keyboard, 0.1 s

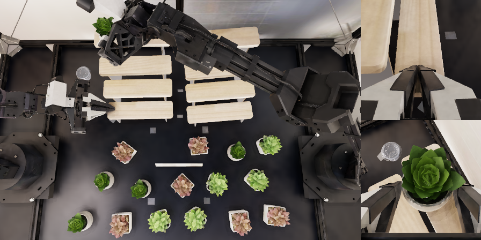R -171 492 320, -65 70 31, 44 1 90, 51. L -209 647 173, 92 38 2, 2 0 -100, 0. Camera 713, 0 98 21, 100 0 0

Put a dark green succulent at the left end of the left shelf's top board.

R> r1 x22
